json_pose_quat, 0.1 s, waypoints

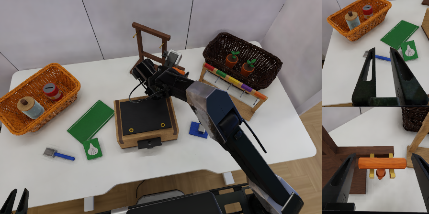R 512 -147 132, 69 -58 -44, -64 -77 1, 76. L 140 326 244, 97 -4 -25, -8 -99 -13, 21. Camera 45 7 757, 46 -9 -89, -18 -98 0
{"right": {"position": [0.512, -0.147, 0.132], "rotation": [0.183, 0.799, -0.285, 0.497], "gripper": 0.076}, "left": {"position": [0.140, 0.326, 0.244], "rotation": [0.027, -0.787, 0.070, -0.612], "gripper": 0.021}}

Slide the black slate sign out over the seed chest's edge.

{"right": {"position": [0.485, -0.125, 0.146], "rotation": [0.179, 0.798, -0.283, 0.500]}, "left": {"position": [0.154, 0.318, 0.257], "rotation": [0.038, -0.807, 0.118, -0.577], "gripper": 0.000}}
